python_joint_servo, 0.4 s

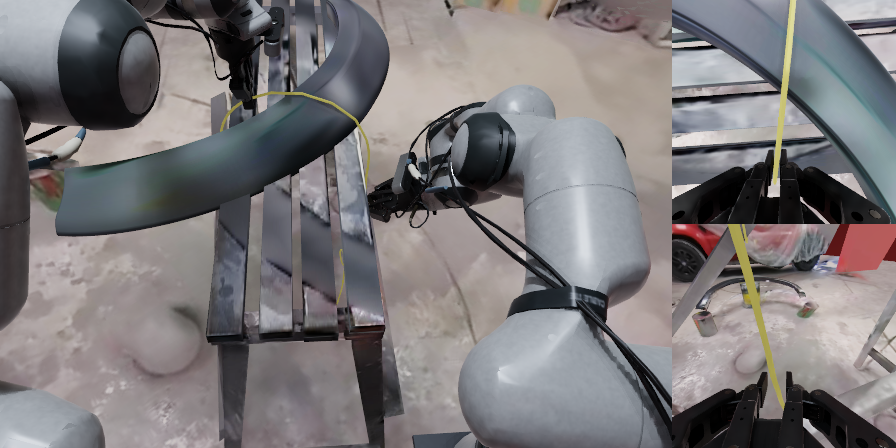R joints -9 78 4 -74 82 126 -147, 691 -170 660, 29 81 -50, 94 -33 1, 26. L joints -15 40 2 -79 -7 118 84, 704 89 978, -2 -8 -100, -100 8 2, 12. Camera -128 -18 1605, 62 -7 -78, -7 -100 3
right.servo_j([-0.163, 1.355, 0.075, -1.297, 1.424, 2.191, -2.574])
right.gripper.move(0.026)
left.servo_j([-0.268, 0.697, 0.040, -1.376, -0.121, 2.064, 1.458])
left.gripper.move(0.012)

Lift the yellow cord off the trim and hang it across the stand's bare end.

right.servo_j([-0.149, 1.357, 0.070, -1.292, 1.419, 2.216, -2.549])
right.gripper.move(0.000)
left.servo_j([-0.275, 0.679, 0.043, -1.417, -0.119, 2.108, 1.447])
left.gripper.move(0.000)
